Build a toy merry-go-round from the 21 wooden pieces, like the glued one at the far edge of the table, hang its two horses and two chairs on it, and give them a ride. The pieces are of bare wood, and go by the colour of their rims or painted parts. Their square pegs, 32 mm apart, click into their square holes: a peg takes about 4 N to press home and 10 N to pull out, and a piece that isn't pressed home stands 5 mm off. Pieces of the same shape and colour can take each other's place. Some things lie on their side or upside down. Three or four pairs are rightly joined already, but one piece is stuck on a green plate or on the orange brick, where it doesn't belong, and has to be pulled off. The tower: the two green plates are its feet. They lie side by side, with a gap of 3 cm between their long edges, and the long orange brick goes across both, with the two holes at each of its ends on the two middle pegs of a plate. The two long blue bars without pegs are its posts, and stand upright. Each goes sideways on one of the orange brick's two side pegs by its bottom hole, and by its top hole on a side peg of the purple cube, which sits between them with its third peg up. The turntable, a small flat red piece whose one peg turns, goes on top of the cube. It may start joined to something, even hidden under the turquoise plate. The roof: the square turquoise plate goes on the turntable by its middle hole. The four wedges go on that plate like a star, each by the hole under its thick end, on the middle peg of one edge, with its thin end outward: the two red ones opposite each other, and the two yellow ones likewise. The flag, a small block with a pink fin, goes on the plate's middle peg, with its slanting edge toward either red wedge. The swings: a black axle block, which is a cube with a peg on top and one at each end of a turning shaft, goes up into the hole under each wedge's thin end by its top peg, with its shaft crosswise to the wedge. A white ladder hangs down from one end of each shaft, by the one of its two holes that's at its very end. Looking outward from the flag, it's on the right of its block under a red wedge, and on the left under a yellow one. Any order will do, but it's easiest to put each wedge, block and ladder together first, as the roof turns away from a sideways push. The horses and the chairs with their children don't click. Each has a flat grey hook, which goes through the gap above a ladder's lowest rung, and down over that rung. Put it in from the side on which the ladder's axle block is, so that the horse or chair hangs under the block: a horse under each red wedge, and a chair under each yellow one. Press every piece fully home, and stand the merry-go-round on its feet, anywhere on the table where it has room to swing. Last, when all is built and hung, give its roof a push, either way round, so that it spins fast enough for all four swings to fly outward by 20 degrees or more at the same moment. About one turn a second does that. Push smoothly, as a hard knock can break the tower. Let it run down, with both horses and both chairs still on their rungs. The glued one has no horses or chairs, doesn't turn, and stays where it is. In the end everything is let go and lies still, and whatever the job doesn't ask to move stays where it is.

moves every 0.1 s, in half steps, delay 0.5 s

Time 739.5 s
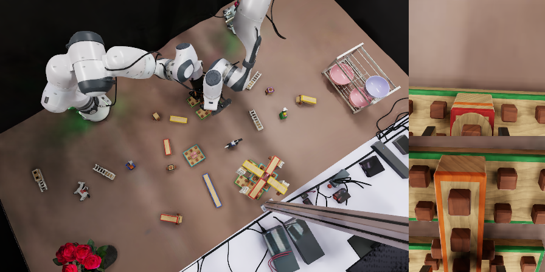C577 R497821379528589464578501563049e397689358 L504823369499600500422499438049e554686450

R502498495
R501496497
R502496499
hold
hold
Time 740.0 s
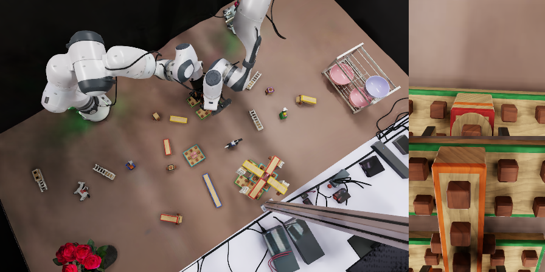C577 R497820378530587462578501562049e397689359 L504823369499600500422499438049e554686450

hold
hold
hold
R501508493 L500500496
R504518487500502500500 L500500491502502499500
